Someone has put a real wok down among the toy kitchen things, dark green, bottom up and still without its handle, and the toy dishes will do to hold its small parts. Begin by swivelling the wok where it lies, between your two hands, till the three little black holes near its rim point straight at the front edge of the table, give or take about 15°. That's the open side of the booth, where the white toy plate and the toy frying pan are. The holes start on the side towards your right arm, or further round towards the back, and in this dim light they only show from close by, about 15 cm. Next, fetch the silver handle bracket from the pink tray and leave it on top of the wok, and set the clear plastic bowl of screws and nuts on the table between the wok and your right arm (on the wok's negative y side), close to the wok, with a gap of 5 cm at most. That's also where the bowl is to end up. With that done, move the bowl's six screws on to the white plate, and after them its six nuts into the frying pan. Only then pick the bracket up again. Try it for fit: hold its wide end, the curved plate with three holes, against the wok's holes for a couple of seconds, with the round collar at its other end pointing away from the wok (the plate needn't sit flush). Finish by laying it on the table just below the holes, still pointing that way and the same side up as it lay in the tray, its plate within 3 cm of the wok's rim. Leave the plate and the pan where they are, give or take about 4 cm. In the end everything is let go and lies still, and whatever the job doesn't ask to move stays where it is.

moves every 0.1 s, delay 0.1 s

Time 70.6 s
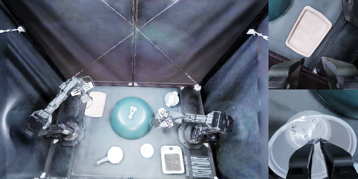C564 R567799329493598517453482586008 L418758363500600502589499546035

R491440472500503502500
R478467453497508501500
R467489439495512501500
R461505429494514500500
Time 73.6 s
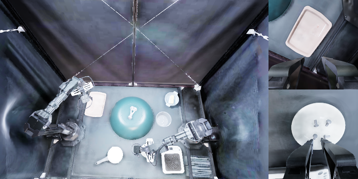C564 R539802269505600502501498600013 L418758363500600502589499546035

R517457543500472499500
R524465560501467498500
R530472566502465496500
R531473566502464496500
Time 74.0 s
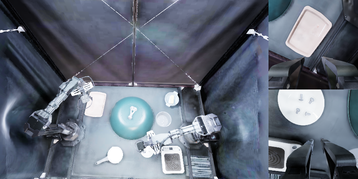C564 R545790284509600504464499593013 L418758363500600502589499546035

R533475565503464496500
R533476567503464496500
R533476566503464496500
R532477565503465496500
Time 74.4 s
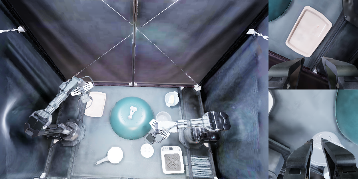C564 R557783307512599510424503565013 L418758363500600502589499546035

R533479565504465496500
R525495547503475497500
R516511529502486498500
R506520512501493500500
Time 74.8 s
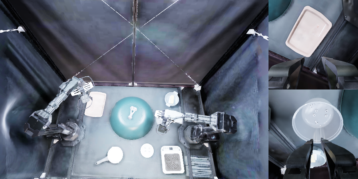C564 R567780327513598516406507533013 L418758363500600502589499546035

R502524504501497500500
R501515502
R501507501
hold
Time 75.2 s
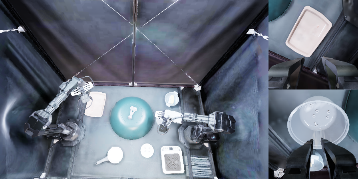C564 R568786329512598517404506529013 L418758363500600502589499546035

hold
hold
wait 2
R500505501
R501511503
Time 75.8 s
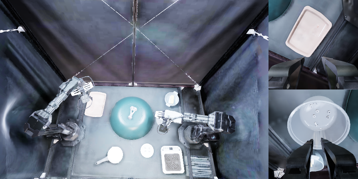C564 R568787329512598518404506529013 L418758363500600502589499546035

R502524506500500500504
R504534508
R504537510
R505537509
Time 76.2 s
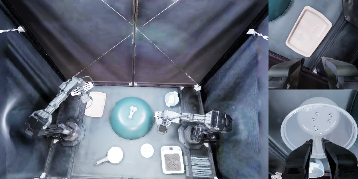C564 R568795331512598518404507529016 L418758363500600502589499546035

R504527506
R503517504
R502510502
R501507502
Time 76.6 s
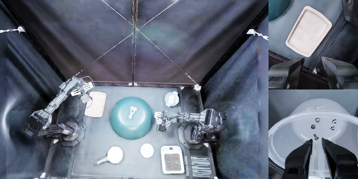C564 R569804332512598518404506529016 L418758363500600502589499546035

R501505501500499500495
R502503501500500500495
R502501501500500500494
R501500500500500500495
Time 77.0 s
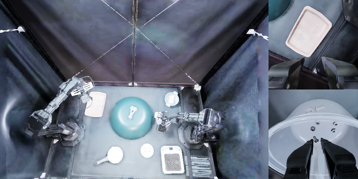C564 R569806333511598518404506528012 L418758363500600502589499546035

R501500501500500500495
R501500501500500500495
R501500501500500500495
R501500500500500500495
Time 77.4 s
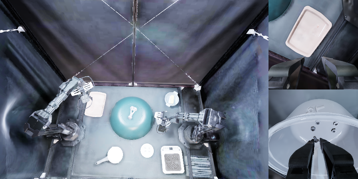C564 R569806333511598518404506529009 L418758363500600502589499546035

R501500500500500500506
hold
R502500500
hold
R500493499
R500487498
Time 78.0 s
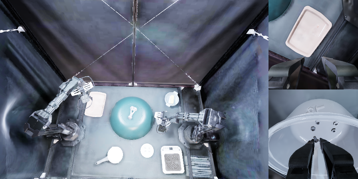C564 R570806333512598518404506529009 L418758363500600502589499546035

R495463493
R491443489
R484436482500501502500
R482441477499505503500
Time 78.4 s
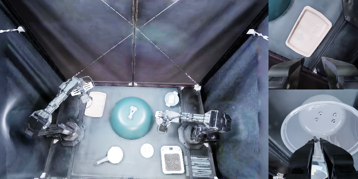C564 R570794330514597517405508530009 L418758363500600502589499546035

R474464463499516505500
R468485452498527507500
R463500443497532507500
R461507441497534507500
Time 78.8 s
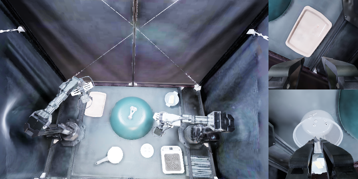C564 R562784318513598514416504554008 L418758363500600502589499546035

R461509440497534508500
R460510439497534508500
R460510439497535508500
R459510439497535509500
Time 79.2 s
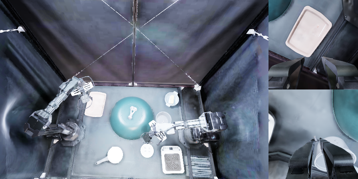C564 R551788298511599507450499587008 L418758363500600502589499546035

R460510439496534509500
R460510439496534509500
R469517453497524507500
R478525468498514506500
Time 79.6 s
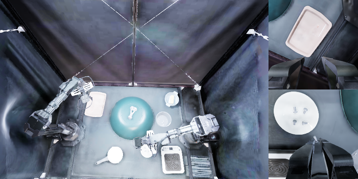C564 R539794279505600502493498600008 L418758363500600502589499546035

R485526483499506504500
R490524491499502503500
R495517495
R497511495
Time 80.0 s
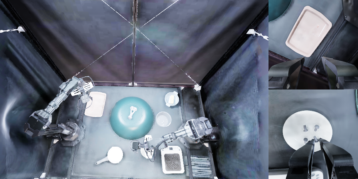C564 R535804274502600501502499600008 L418758363500600502589499546035

R498504496499499502514
R497501497499499502505
R497500496
R498499497
